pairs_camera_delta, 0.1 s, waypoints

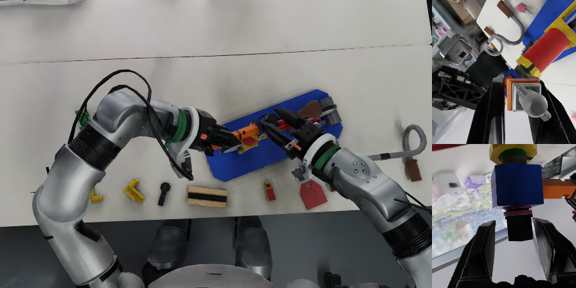R 100 -45 640, -65 -56 52, -75 57 -33, 31. L 29 -10 651, 79 18 58, -45 -48 76, 13. Camera 862, -1 -15 -99

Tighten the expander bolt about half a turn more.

R: position x=-3 y=+1 z=-1 rotation rx=-0.1 ry=-0.2 rz=-0.5 grip=+1 | L: position x=+0 y=+0 z=+0 rotation rx=-0.2 ry=+0.1 rz=-0.1 grip=-13
